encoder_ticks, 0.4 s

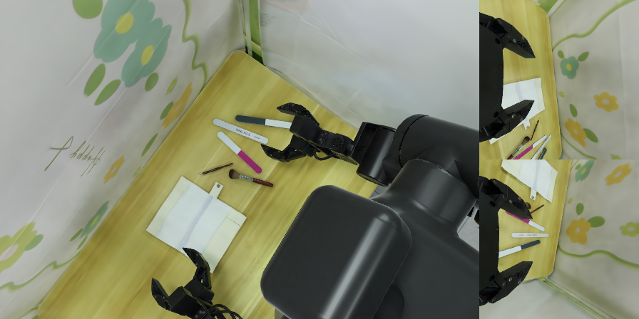R joints 44 -12 4 -112 -2 10 4, 259 -210 141, 75 15 -65, 22 -97 2, 103. L joints 48 18 -4 -114 11 5 4, 255 233 162, 79 -11 -60, -14 -99 -1, 103. Camera 207 1 1316, 5 -8 -100, -80 -60 1
2552,1913,2093,778,2029,2162,2092,103,2594,2254,2003,752,2170,2105,2099,103

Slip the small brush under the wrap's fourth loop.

2314,1963,2254,910,2190,2395,2246,103,2594,2254,2003,752,2170,2105,2099,103
